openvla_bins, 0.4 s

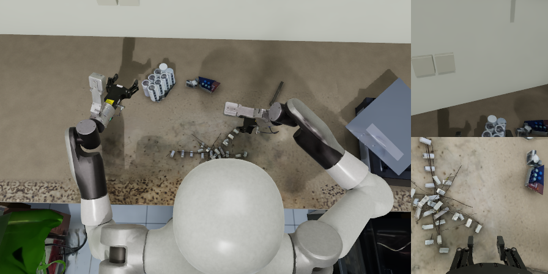R 134 -55 1150, -42 3 91, 19 -97 12, 37. L -283 -198 1091, 29 -76 58, 95 29 -10, 69. Camera 1220, 1 -36 -93

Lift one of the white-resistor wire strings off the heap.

91 162 140 109 148 36 134 128 128 128 128 128 128 255
